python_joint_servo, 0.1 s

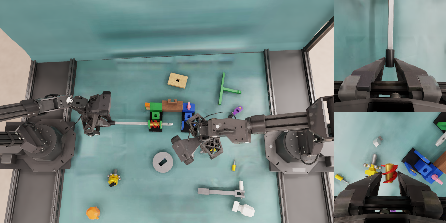R joints 0 4 25 -1 56 -33, 13 -110 101, 3 8 -100, 83 55 7, 30. L joints 40 -18 64 -49 34 77, 84 236 55, -15 -50 -86, -99 1 17, 17. Camera -159 -6 1039, 28 2 -96, 1 -100 -1
right.servo_j([-0.008, 0.067, 0.435, -0.025, 0.979, -0.579])
right.gripper.move(0.030)
left.servo_j([0.699, -0.314, 1.123, -0.857, 0.599, 1.348])
left.gripper.move(0.017)

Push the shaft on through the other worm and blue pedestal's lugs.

right.servo_j([-0.064, 0.070, 0.427, -0.166, 0.863, -0.158])
right.gripper.move(0.009)
left.servo_j([0.696, -0.316, 1.112, -0.851, 0.602, 1.342])
left.gripper.move(0.012)
